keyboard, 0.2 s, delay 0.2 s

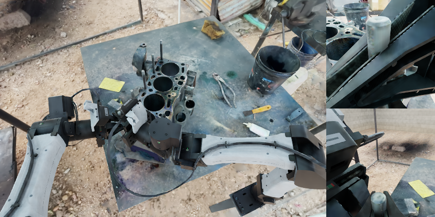R -136 467 273, -81 5 58, 58 1 81, 8. L -119 509 266, 93 22 28, 29 -1 -96, 9. Camera 773, 0 84 54, 100 0 0

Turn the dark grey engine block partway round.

R> a3 w1 e1 x8 L> a3 w1 e1 x9
